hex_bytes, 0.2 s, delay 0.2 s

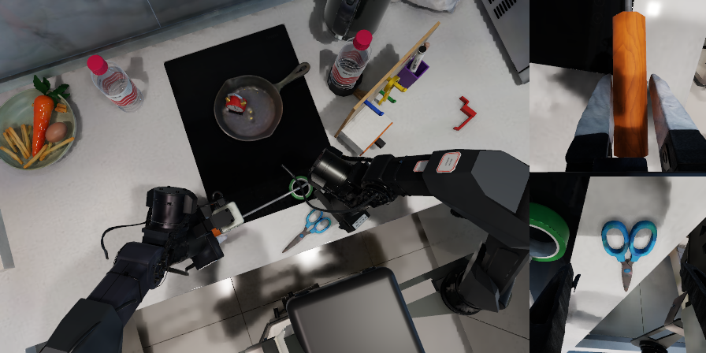R 137 840 55, -20 97 -17, 65 0 -76, 72. L -91 790 20, 36 91 19, 47 -1 -88, 22. Camera 906, 0 99 16, 100 0 0

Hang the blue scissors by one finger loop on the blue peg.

7AA8058558109C37D8473800800800800800800FF4
